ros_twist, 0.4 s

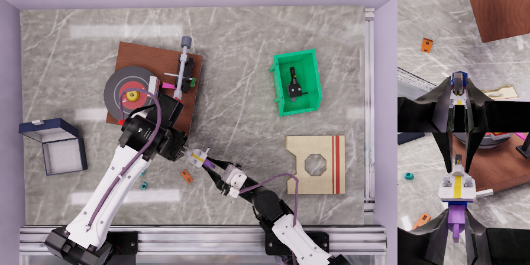R 270 -16 100, 51 85 -11, 86 -51 -1, 20. L 313 56 114, -11 -12 -99, 86 -51 -3, 20. Camera 359 1 856, 0 1 -100, 0 -100 -1

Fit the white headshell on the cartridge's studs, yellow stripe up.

right_twist: {linear: {x: 0.002, y: 0.001, z: -0.001}, angular: {x: 0.00, y: 0.00, z: 0.00}}
right_gripper: {position: 0.000}
left_twist: {linear: {x: 0.003, y: 0.006, z: 0.040}, angular: {x: 0.00, y: 0.00, z: 0.00}}
left_gripper: {position: 0.019}
